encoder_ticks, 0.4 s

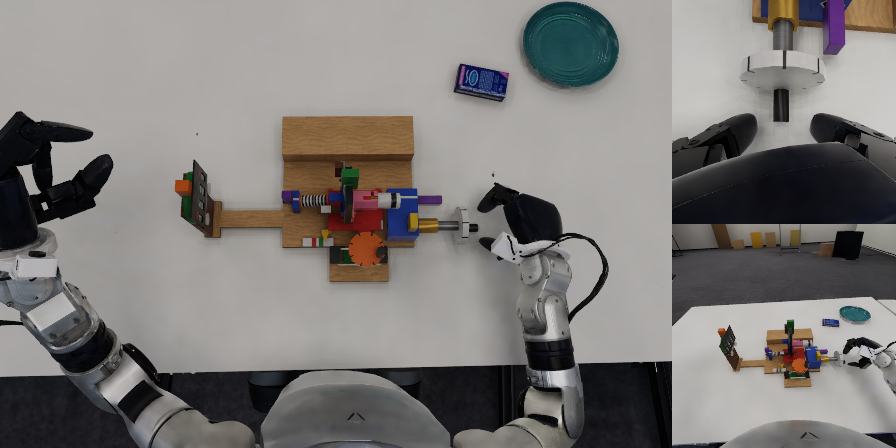R joints -4 -47 12 0 -24 19 22, 330 -219 46, 7 53 -85, 99 4 11, 39, tips -20 57 120, -22 111 120, -53 46 56. L joints -19 51 30 -3 -11 10 -17, 317 262 391, 59 -79 -15, 46 18 87, 25, tips 7 67 123, 13 107 122, 51 52 62. Camera 147 23 832, 22 1 -98, 3 -100 0
1999,1510,2182,2053,1771,2260,2299,39,-20,57,120,-22,111,120,-53,46,56,1829,2624,2385,2011,1921,2158,1859,25,7,67,123,13,107,122,51,52,62

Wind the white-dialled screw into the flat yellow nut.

1997,1523,2202,2069,1747,2270,2285,36,-20,56,120,-22,111,120,-53,46,56,1829,2624,2385,2011,1921,2158,1859,30,7,67,123,12,106,121,51,52,62
